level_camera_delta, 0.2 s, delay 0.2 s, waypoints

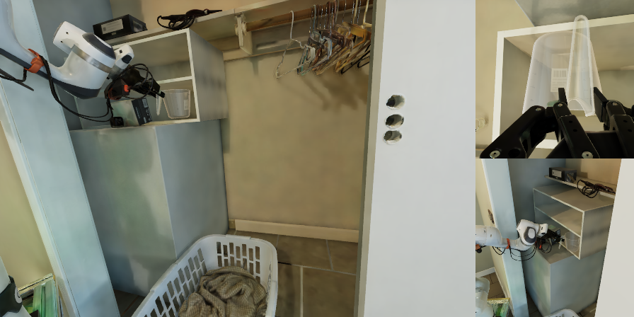R -334 -109 873, 47 47 74, -84 0 54, 29. Camera 19, -2 22 97, 100 8 0

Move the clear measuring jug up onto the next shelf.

R490490420500493500471
